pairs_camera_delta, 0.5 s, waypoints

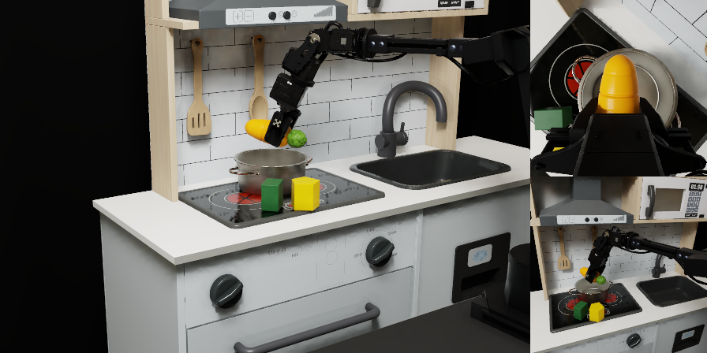R 19 -65 1190, -40 84 36, 27 -26 93, 36. Camera 355, 0 -96 -27

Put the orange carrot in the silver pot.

position x=-1 y=+6 z=+13 rotation rx=-0.1 ry=+1.0 rz=+1.0 grip=-36
